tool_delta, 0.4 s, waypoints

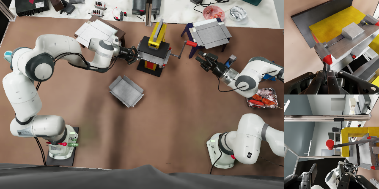R 343 916 578, -76 0 65, 0 100 0, 51. L 6 1104 676, 87 50 3, 29 -56 78, 3. Camera 1286, 2 94 35, 100 -2 0

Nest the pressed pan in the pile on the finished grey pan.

R500500500500500500501 L476519481501499498497
